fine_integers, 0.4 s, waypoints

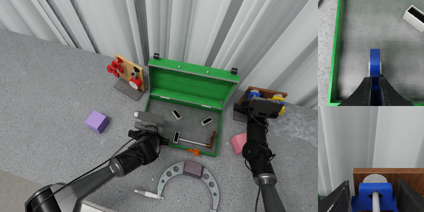R 614 -214 160, 98 6 -17, 7 -100 2, 51. L 401 112 70, 57 3 -82, 6 -100 1, 10. Camera 156 12 807, 43 13 -89, 29 -96 0
61357,-21431,15973,-23766,-963,-20026,5105,40094,11150,6961,-29861,-914,-9416,966

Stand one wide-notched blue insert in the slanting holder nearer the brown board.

61440,-21590,16187,-23676,-676,-20031,5152,40088,11142,6932,-29866,-930,-9439,0
